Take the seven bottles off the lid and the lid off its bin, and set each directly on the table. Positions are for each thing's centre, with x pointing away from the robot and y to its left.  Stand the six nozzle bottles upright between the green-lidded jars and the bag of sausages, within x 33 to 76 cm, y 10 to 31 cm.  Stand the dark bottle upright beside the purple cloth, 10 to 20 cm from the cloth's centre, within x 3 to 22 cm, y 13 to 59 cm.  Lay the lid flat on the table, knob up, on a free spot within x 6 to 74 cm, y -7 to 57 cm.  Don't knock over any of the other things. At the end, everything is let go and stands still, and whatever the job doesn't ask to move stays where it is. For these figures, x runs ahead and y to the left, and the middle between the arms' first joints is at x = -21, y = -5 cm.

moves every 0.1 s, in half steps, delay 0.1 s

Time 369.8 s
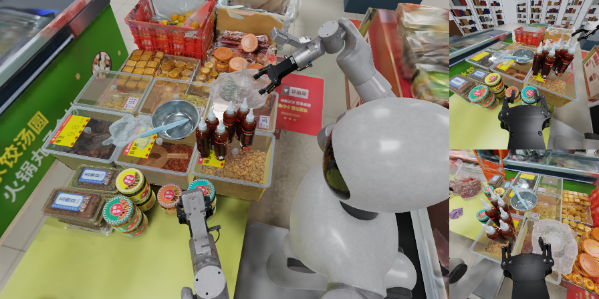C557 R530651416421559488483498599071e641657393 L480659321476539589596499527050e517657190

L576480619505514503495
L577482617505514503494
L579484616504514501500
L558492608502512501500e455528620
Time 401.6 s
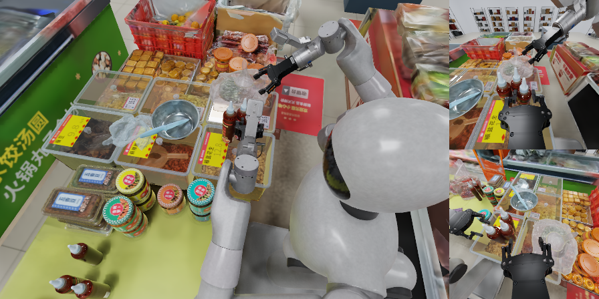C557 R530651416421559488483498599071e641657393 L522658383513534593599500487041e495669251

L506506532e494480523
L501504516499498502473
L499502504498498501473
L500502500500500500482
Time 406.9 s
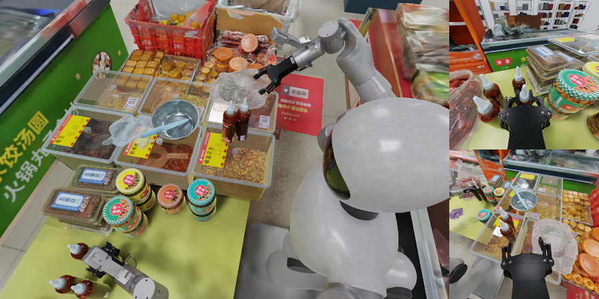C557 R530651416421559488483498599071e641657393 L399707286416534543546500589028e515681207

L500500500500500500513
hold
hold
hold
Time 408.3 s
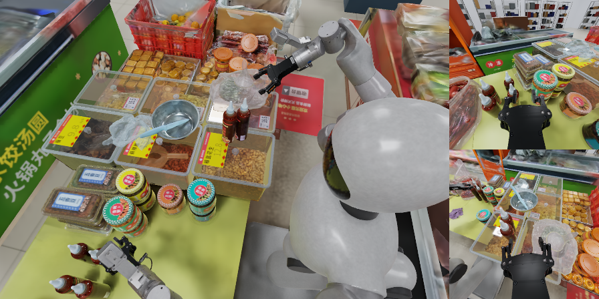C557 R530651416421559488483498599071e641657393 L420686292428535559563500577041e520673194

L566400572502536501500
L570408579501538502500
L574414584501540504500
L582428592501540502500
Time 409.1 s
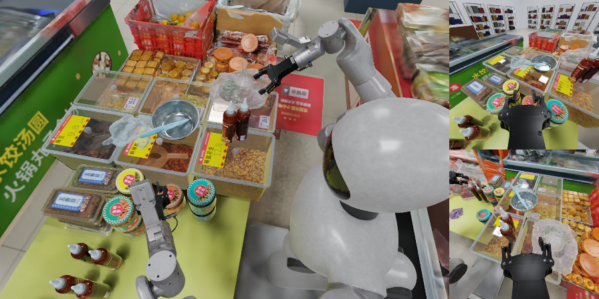C557 R530651416421559488483498599071e641657393 L453659327471534589595500532041e507668205

L591484600501538502500
L594492601500538500500
L594490601500538500500
L595490601500538500500
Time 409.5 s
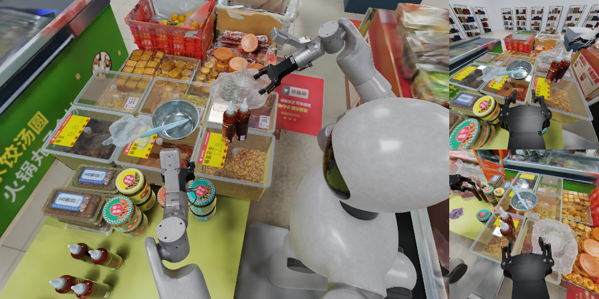C557 R530651416421559488483498599071e641657393 L472657347495534594600499505041e500668218

L595490601501538502500e467494592
L595492601501538502500e472492601
L596490602500540500500
L579496593498534501500
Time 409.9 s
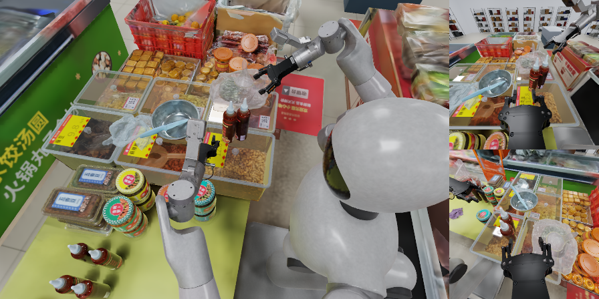C557 R530651416421559488483498599071e641657393 L491655367522534592597500477041e494665236

L564502585498530501500
L541508561500520500500
L523508541500512500500
L508506519
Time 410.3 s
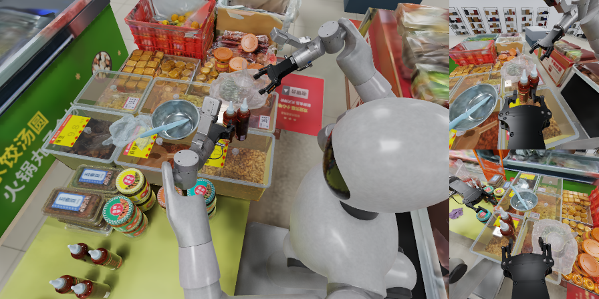C557 R530651416421559488483498599071e641657393 L500656380535534587593500463041e492661249

L504502507
hold
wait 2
L505504511
L508506520
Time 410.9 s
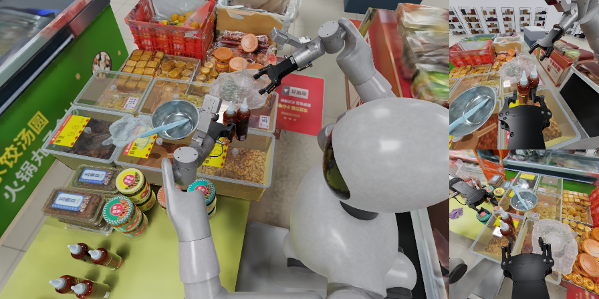C557 R530651416421559488483498599071e641657393 L501656381536534587592500462041e492661252

L514508533
L517508543
L520510546
L518510547
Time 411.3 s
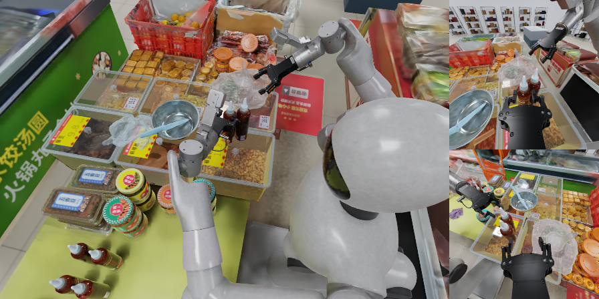C557 R530651416421559488483498599071e641657393 L504658389536534587592500462041e493660258

L515508537
L513506529e500484521
L505504515500500500473e496484507
L499504504499500502473
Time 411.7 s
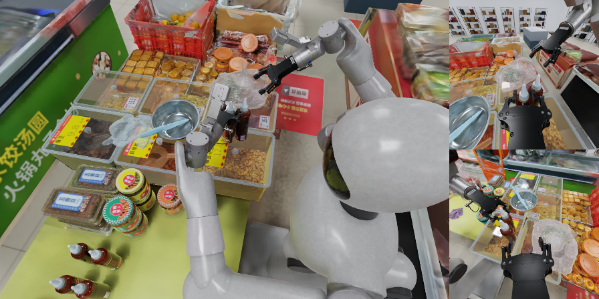C557 R530651416421559488483498599071e641657393 L507659395536534587592500461034e494659263

L498502501498500501482
L500500500500500500488
L500500500500500500488
L500500500500500500488
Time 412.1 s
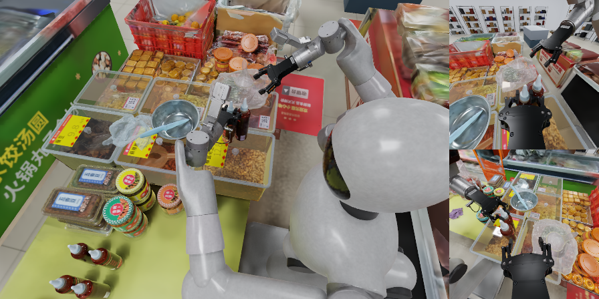C557 R530651416421559488483498599071e641657393 L506659395536534587592500461028e493658263

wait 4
L499486498
L498472494
L492444488
L490422482
L471436459502490501490
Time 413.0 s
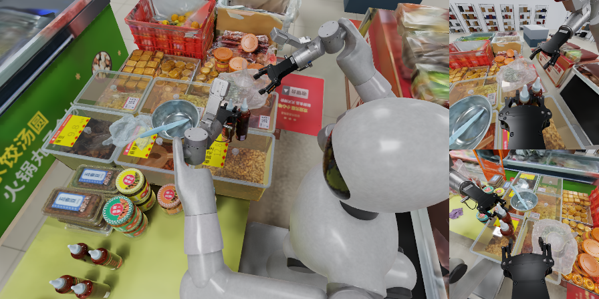C557 R530651416421559488483498599071e641657393 L505651393536535586592499462028e492656260

L456464438502480501490
L433484412502470501490
L426490395502468499490e500536396
L419492385502466499490
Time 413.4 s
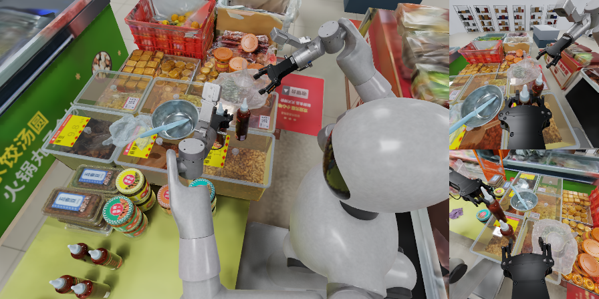C557 R530651416421559488483498599071e641657393 L493648377519535592598499480028e492659247

L419494385502464501490
L421494384502466501490
L421494384502466501490
L416494383502464501490
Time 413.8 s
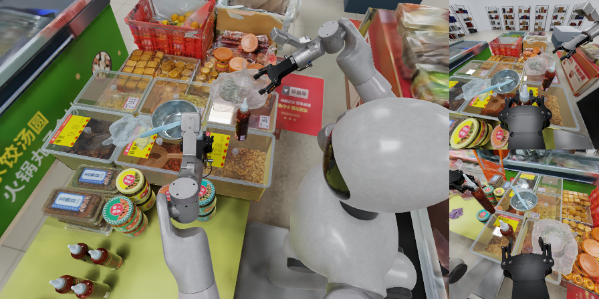C557 R530651416421559488483498599071e641657393 L475647350493535593600500508028e497665224

L418494383502464499490
L418494383502464499490
L416494383501464502490e541492414
L416500383501464502490e543486416
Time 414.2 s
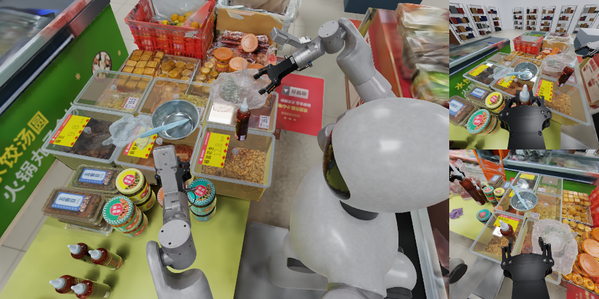C557 R530651416421559488483498599071e641657393 L460648330473535590596499529028e504667210

L416504381501464502490
L421516384501464502490
L421526384501462502490
L424542387500462500490
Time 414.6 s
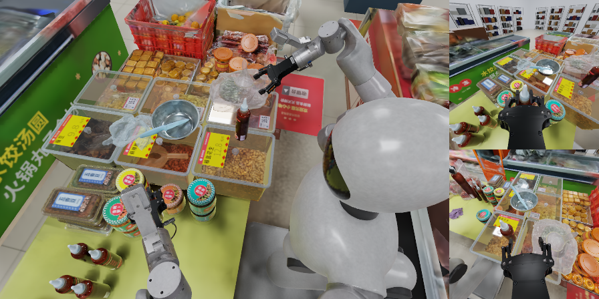C557 R530651416421559488483498599071e641657393 L443651306450535579585500553028e513666196

L425552391500462500490
L431564398500462500490
L432572400500464500490
L435582403500464500490
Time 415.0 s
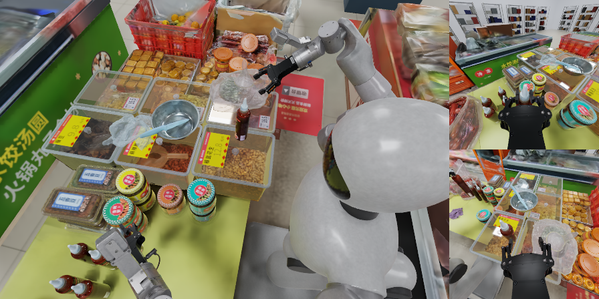C557 R530651416421559488483498599071e641657393 L429664286431534564568500573028e523668189

L435586403500464500490e538528493
L438588406499464498490e530534501
L438586408502464499490
L451586429502472499490
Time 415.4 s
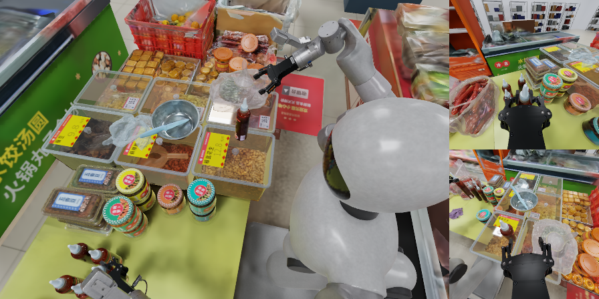C557 R530651416421559488483498599071e641657393 L415681266417534543546500589028e530672187

L465590448500480500490
L484592476500490500490
L495594489e516538518
L500572500e513532517
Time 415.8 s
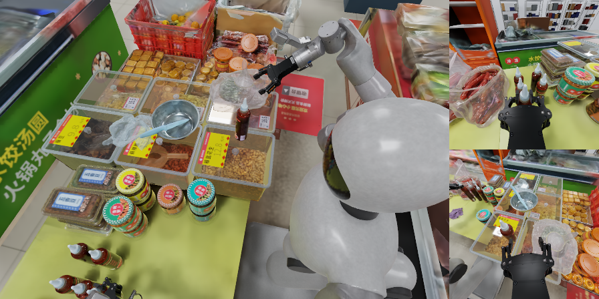C557 R530651416421559488483498599071e641657393 L411700259413534536538501592028e532677189

L500548500
L498522501
L499516502
L498504501
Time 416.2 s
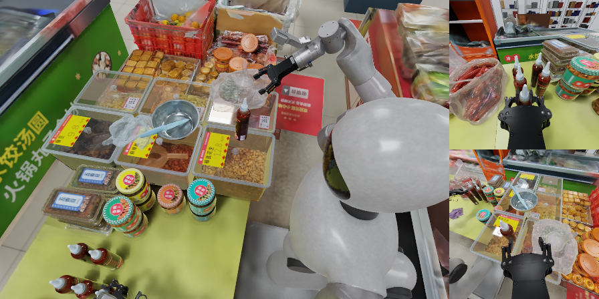C557 R530651416421559488483498599071e641657393 L411707259413535536538500592028e534681191

hold
hold
hold
L498500501500500500515
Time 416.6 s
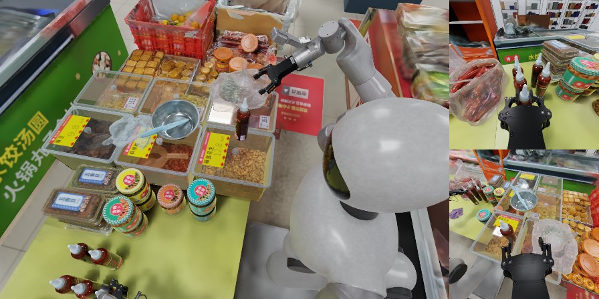C557 R530651416421559488483498599071e641657393 L411708259413534536538500592028e534681191

L500500500500500500515
L500500500500500500512
hold
hold
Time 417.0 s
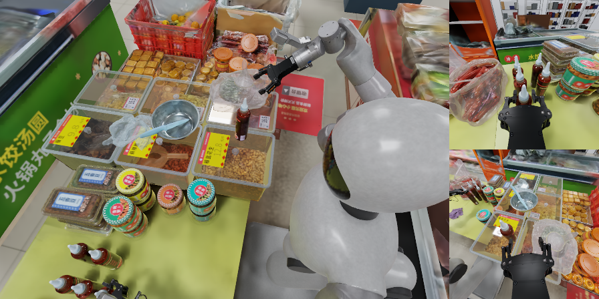C557 R530651416421559488483498599071e641657393 L411708259413534536538500592041e534681191

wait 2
L511492497
L522482491
L545464482
L564450476
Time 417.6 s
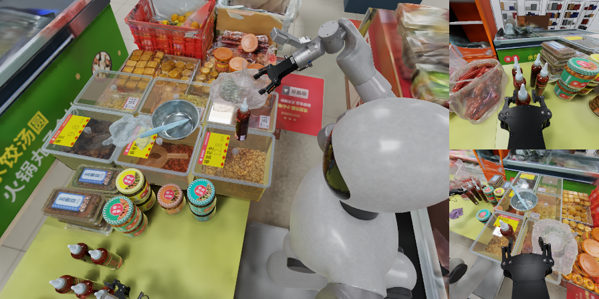C557 R530651416421559488483498599071e641657393 L415704258413534536538500592041e537678188

L571444506498508501500
L568444538498516501500
L569436569500524500500
L572428585500528500500
